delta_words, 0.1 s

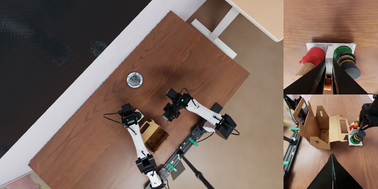R 142 1177 6, -49 65 -57, -75 2 66, 0. L -82 1260 -1, -5 100 3, 71 1 70, 13. Camera 1345, -1 99 13, 100 1 0

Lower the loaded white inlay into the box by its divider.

R right 0 tipaway 0 L right 1 up 28 near 2 cw 1 close 13
